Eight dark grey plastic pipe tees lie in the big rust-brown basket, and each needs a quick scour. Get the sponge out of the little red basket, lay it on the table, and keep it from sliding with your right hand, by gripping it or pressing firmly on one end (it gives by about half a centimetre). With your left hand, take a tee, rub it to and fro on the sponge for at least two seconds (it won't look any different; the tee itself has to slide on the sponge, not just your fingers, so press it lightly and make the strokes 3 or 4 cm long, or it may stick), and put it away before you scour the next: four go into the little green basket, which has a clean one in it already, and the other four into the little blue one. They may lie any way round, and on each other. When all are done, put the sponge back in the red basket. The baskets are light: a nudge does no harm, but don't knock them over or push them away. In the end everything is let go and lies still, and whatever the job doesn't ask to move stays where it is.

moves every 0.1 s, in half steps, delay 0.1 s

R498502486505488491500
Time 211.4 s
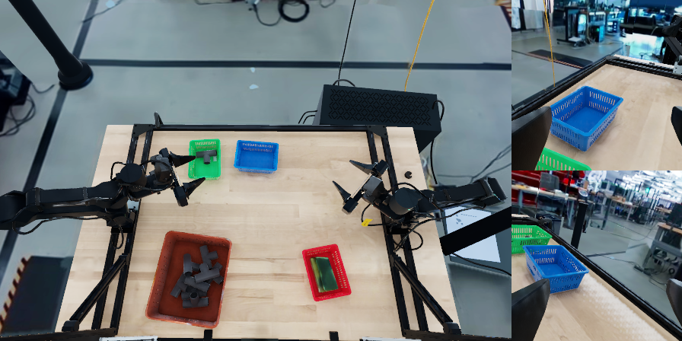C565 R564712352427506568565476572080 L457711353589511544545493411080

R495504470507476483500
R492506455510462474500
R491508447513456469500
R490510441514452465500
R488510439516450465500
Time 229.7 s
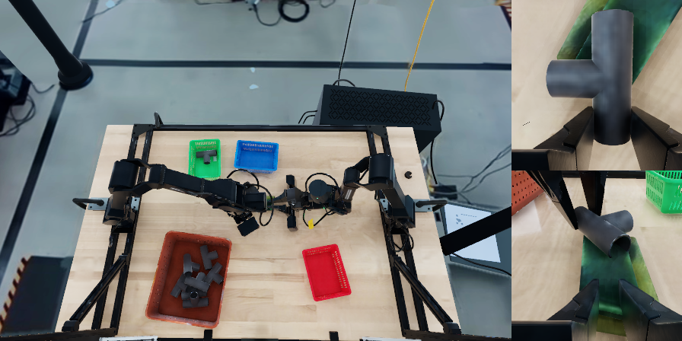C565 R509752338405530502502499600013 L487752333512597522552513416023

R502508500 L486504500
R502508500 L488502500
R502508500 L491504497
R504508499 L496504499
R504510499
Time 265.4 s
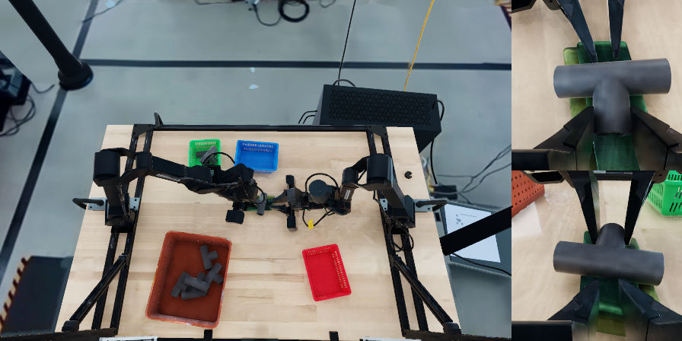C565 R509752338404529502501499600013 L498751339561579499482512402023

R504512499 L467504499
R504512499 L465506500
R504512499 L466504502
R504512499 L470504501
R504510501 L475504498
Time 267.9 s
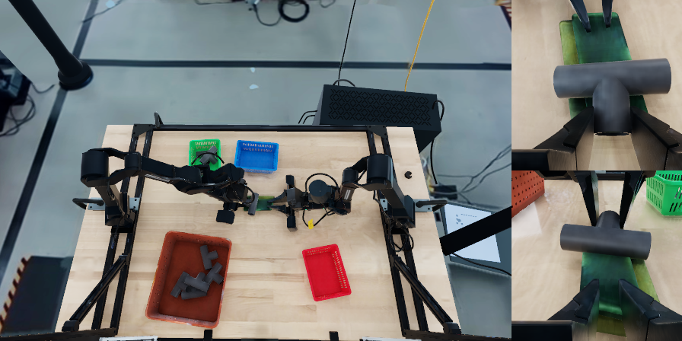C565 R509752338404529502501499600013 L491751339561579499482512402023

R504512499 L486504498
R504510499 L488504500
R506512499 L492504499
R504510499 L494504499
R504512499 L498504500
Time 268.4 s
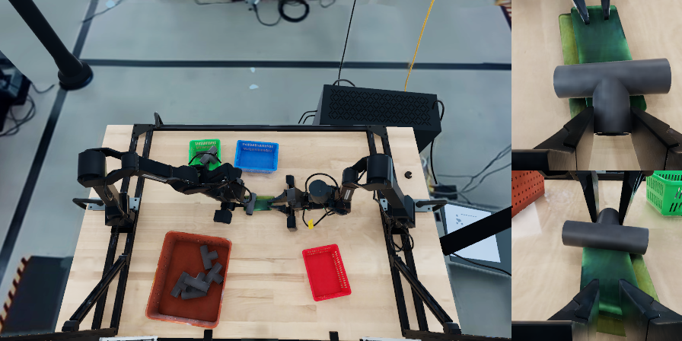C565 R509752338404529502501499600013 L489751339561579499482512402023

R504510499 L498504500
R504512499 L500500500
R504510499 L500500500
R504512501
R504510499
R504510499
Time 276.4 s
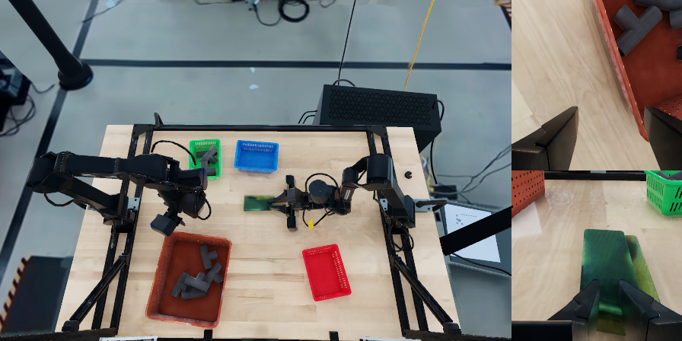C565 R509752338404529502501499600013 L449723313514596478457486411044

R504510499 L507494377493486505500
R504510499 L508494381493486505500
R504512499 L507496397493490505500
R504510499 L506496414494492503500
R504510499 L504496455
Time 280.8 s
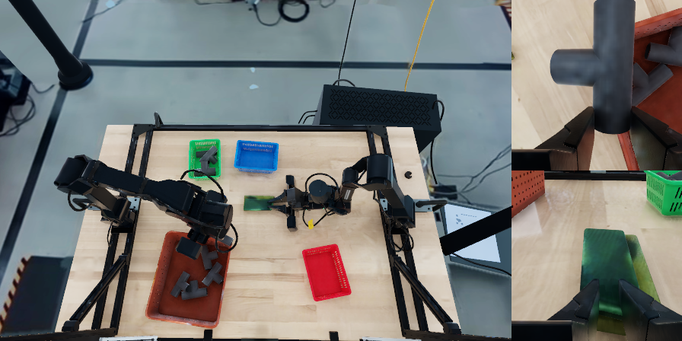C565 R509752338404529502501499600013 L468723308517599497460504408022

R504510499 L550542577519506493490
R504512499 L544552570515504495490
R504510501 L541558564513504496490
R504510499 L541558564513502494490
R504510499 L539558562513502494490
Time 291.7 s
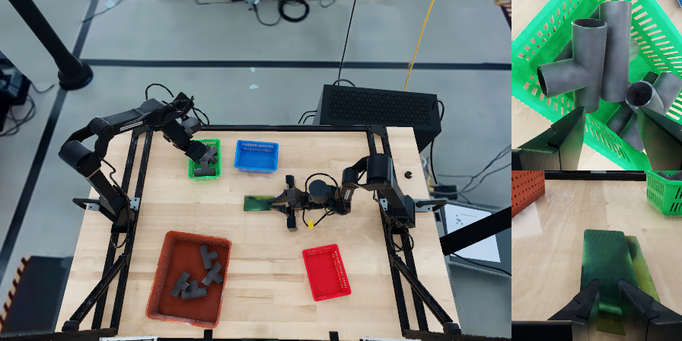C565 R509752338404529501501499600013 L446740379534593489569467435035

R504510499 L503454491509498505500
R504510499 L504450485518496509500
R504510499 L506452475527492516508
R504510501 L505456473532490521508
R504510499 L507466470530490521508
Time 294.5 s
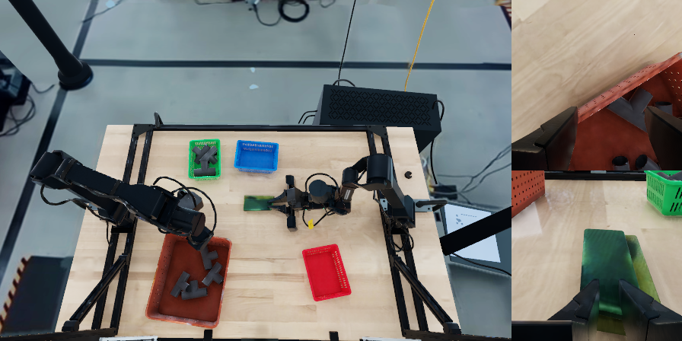C565 R509752338404529501501499600013 L455726307524597507579485441045

R504510501 L515500386493496497500
R504510501 L514500390491496497500
R504510499 L511500409493498497500
R504510499 L509500423495498497500
R504510499 L505500461
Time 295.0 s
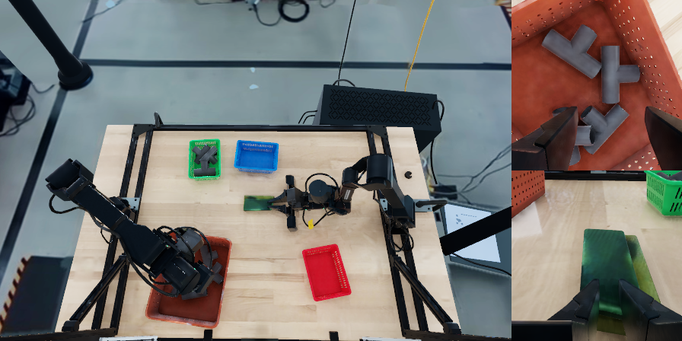C565 R509752338404529501501499600013 L458726281527596503579480443045

R504512499 L502500487
R504510501
R504510501
R504510499
R504510499
R504510499
R504510499
R504510501 L504526497498500502500
R504510499 L505550493
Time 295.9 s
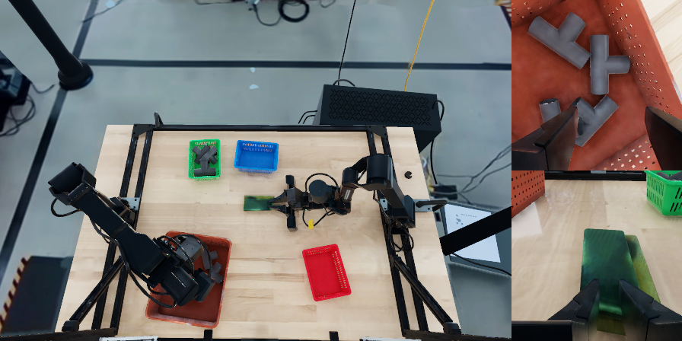C565 R509752338404529501501499600013 L458727277527596503580479444045

R504510499 L507574491496500503500
R504510499 L509584490494500503500
R504510501 L511582492
R504510499 L511576492
R504510501 L513560496
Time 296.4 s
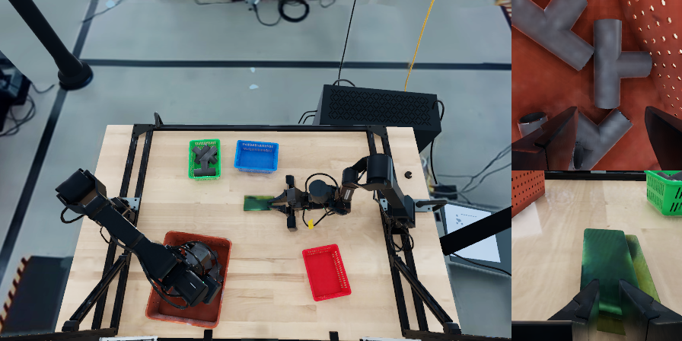C565 R509752338404529501501499600013 L460745276525597500581479444045

R504510501 L514550498
R504510501 L512536498
R504510499 L508530499
R504510499 L504516499498500502460
R504510501 L502508500498500502460
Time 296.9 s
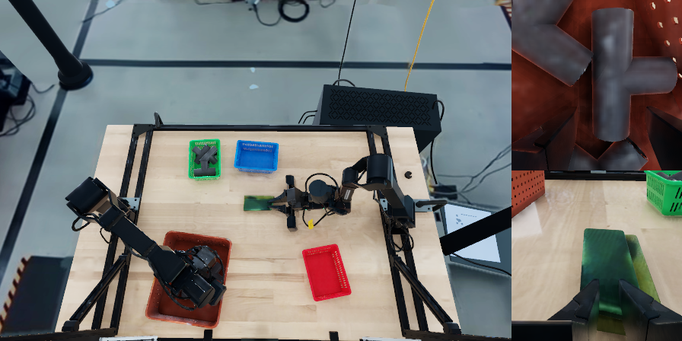C565 R509752338404529501501499600013 L462756275525597500580479444039

R504510499 L502500500498500500467
R504510499 L502500500500500500478
R504510499 L502500498500500500478
R504510499 L500500498500500500478
R504510499
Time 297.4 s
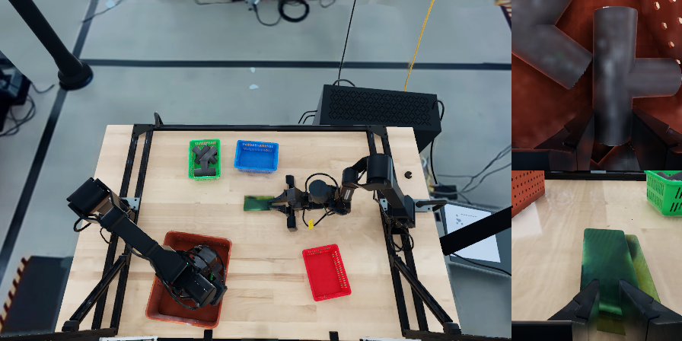C565 R509752338404529501501499600013 L463756275524597499581480444023

R504510499
R504510499
R504510499
R504510499 L500480500
R504510499 L500460500
R504510499 L502426500
R504510499 L500408502
R504510499 L503394508
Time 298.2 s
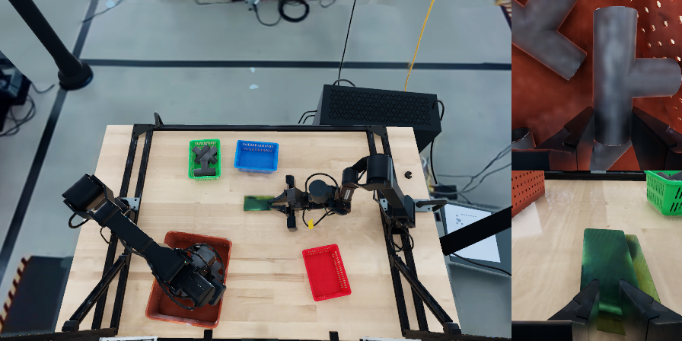C565 R509752338404529501501499600013 L462747275524597500581480444023

R504510499 L503396516
R504510499 L515416540500504500490
R504510499 L525440561500508502490
R504510499 L537470589500510502490
R504510499 L544488604500512502490
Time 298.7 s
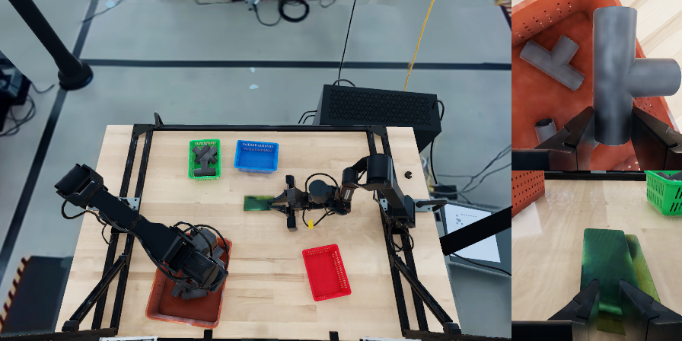C565 R509752338404529501501499600013 L466727285523597499579481442023

R504510499 L547498612501512504490
R504510499 L547500612501514506490
R504510499 L544508604501512504490
R504510501 L539518597503510504490
R504510499 L536532583500508502490
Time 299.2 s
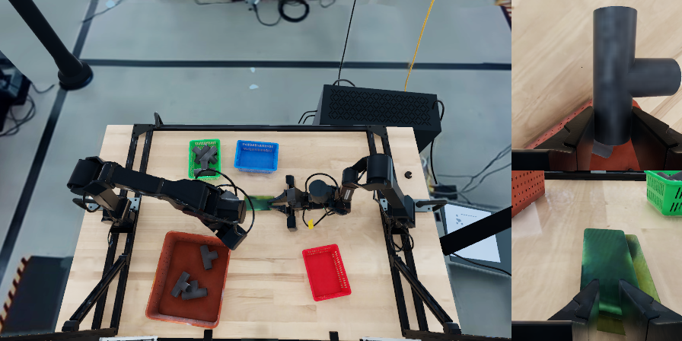C565 R509752338404529501501499600013 L477728311518598496574484434023

R504510499 L535540577500506502490
R504510499 L532546572
R504510499 L530548568500504502490
R504510499 L529546564500506502490
R504512499 L529546562502506502490
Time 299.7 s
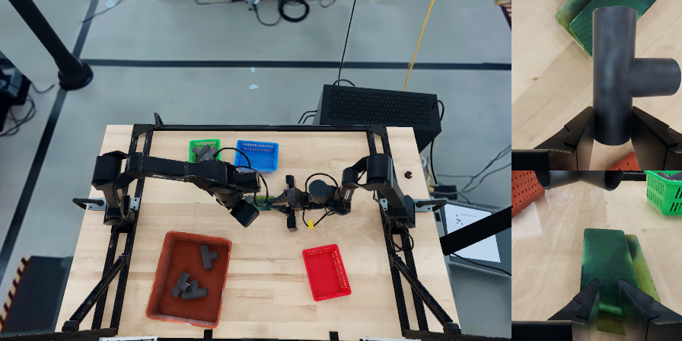C565 R509752338404529501501499600013 L485739330516599495571485431023

R504512499 L522544545
R504510499 L518542533
R504510499 L509532517
R504510499 L503528508
R504510501 L500514502
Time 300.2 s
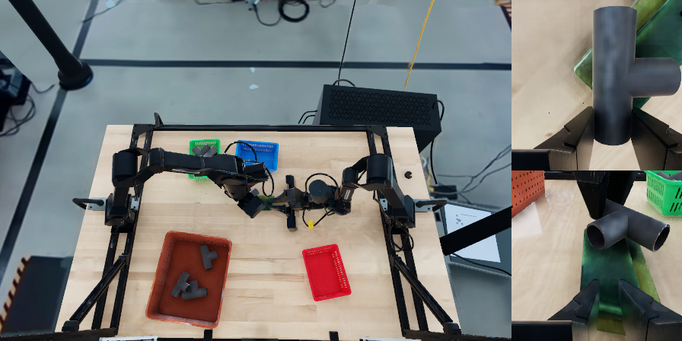C565 R509752338404529501501499600013 L489749338515599496570486430023

R504510499 L502504500
R504510501
R504510499
R504510499
R504510501
R504510499
R504510499
R504510501
R504510501 L488504500
R504510499 L473516498
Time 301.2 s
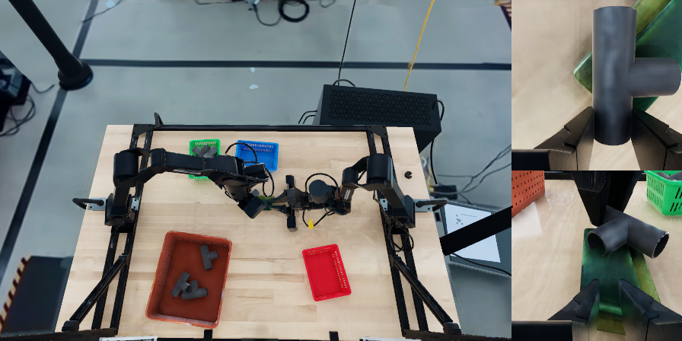C565 R509752338404529501501499600013 L489750338515599496570486430023

R504510499 L472514501
R504510499 L476508500
R504510501 L492504499
R504510501 L506504499
R504510501 L522500500
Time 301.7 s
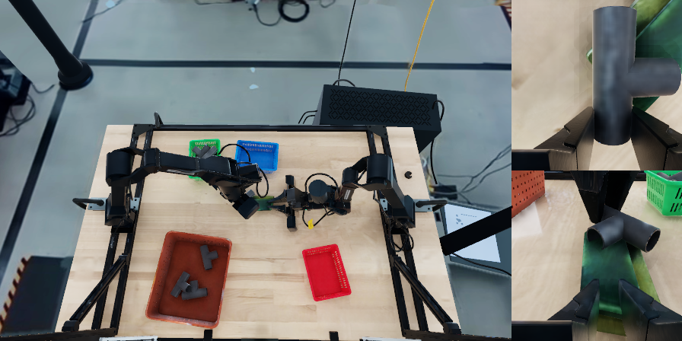C565 R509752338404529501501499600013 L485751338516599495570485430023

R504510499 L529500501
R504510499 L533500501
R504510501 L532500499
R504510501 L528500499
R504510499 L520500501
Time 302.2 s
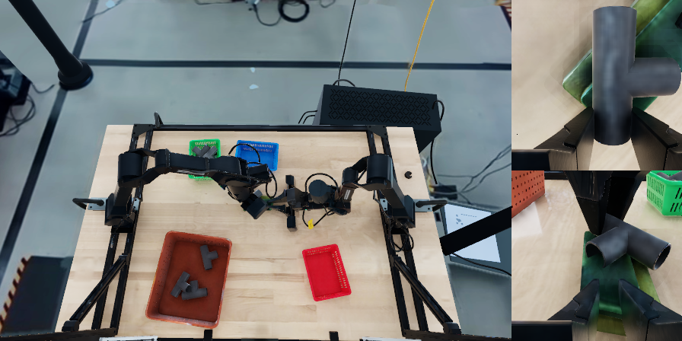C565 R509752338404529501501499600013 L492751338515599495569486429023

R504510499 L502502502
R504510501 L488502500
R504510501 L474502500
R504510499 L465504500
R504510499 L465504500
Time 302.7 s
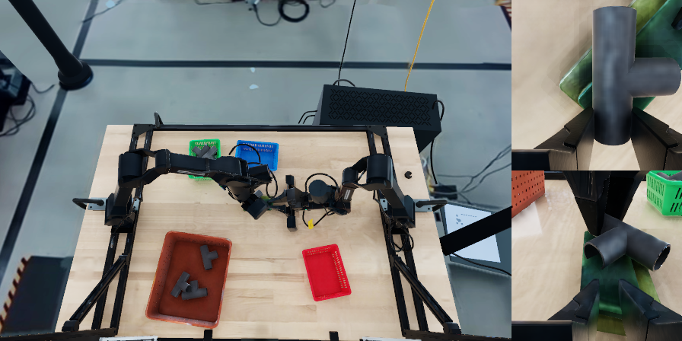C565 R509752338404528501501499600013 L491751338516599495569485430023

R504510499 L465504500
R504510499 L470502501
R504510499 L472504501
R504510499 L494502499
R504510499 L508502501
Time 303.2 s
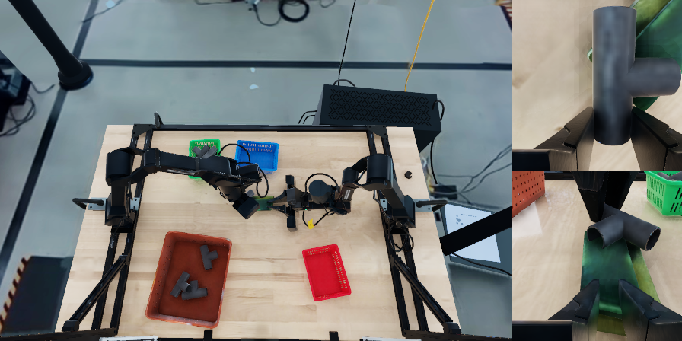C565 R509752338404529501501499600013 L485751338516599495570485430023

R504510499 L522500500
R504510499 L530500499
R504510501 L532500499
R504510499 L533500501
R504510499 L527500502
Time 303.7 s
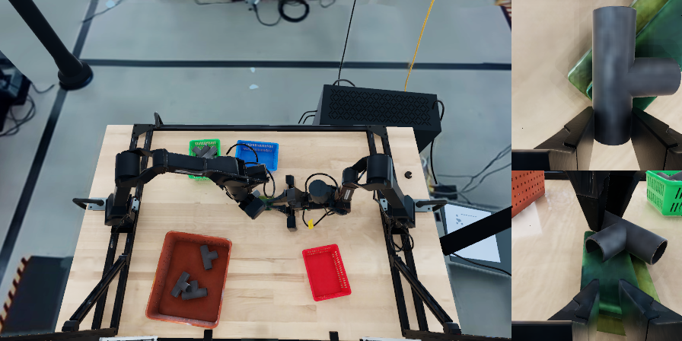C565 R509752338404529501501499600013 L491751338515599495569486429023

R504510499 L522502500
R504510499 L504502501
R504510499 L488502500
R504510499 L474504500
R504510499 L468504501
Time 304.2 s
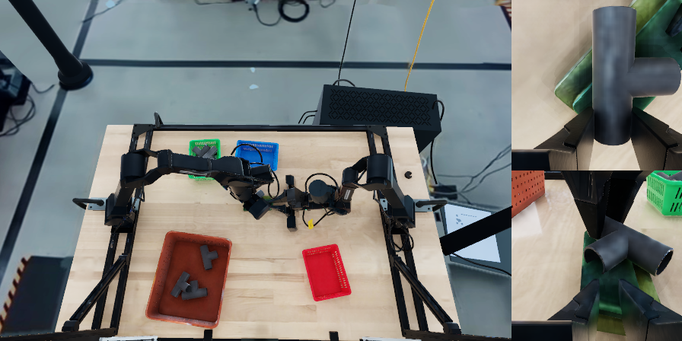C565 R509752338404529501501499600013 L493751338516599495569485429023

R504510501 L478502502
R504510501 L482502499
R504510499 L482502501
R504510499 L480504501
R504510499 L484502501
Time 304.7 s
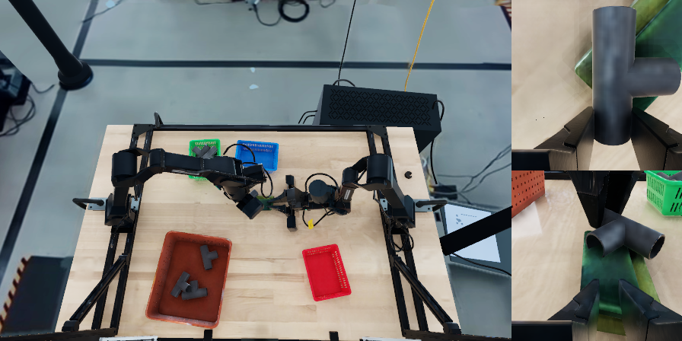C565 R509752338404529501501499600013 L488751338516599495570485430023

R504510501 L488502500
R504512499 L490504500
R504510499 L487504498
R504510499 L486504498
R504510499 L488502500
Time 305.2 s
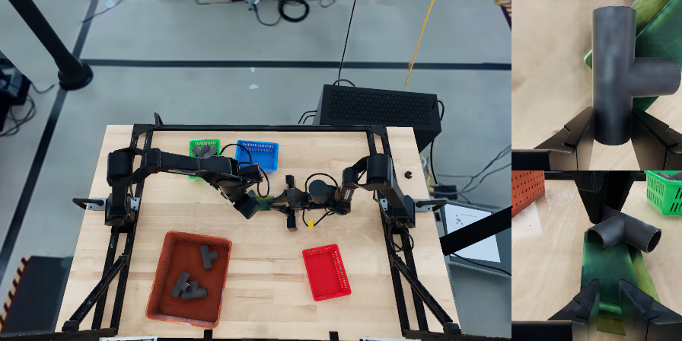C565 R509752338404529501501499600013 L485751338516599495570485430023

R504510501 L492502501
R504510499 L496502501
R504512499 L496504501
R504510499
R504510499 L500500500
R504512499
R504512499
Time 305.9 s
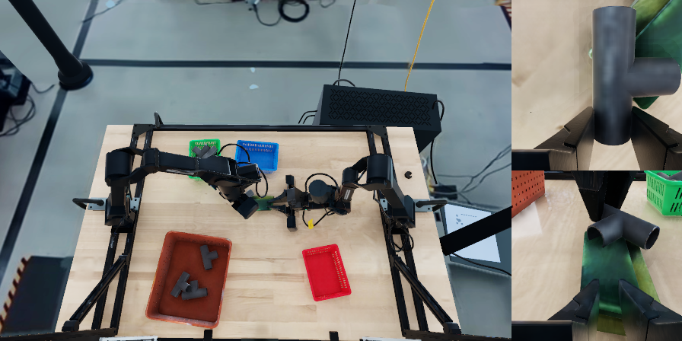C565 R509752338404529501501499600013 L484751338516599495570485430022

R504510501
R504510501
R504512499
R504510499
R504510499
R504510499
R504510501
R504510499
R504510501
R504510499
R504510501
R504512499
R504512499
R504512499
R504512501 L501482506500500498490
R506510499 L503466508
R506510499 L510438525495496497490
R504510501 L515422538493494495490
